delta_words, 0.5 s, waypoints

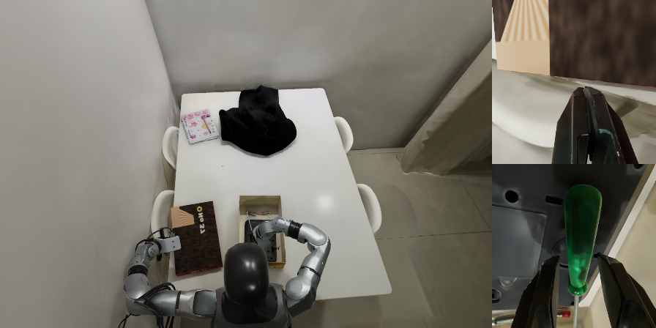R 42 1120 355, -22 97 8, -95 -20 -22, 28. L -308 1109 348, 23 82 53, 18 49 -85, 0. Camera 1164, 0 84 54, 100 -1 0

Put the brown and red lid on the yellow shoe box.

R left 1 up 59 away 1 tipaway 0 open 1 L right 0 tipaway 0
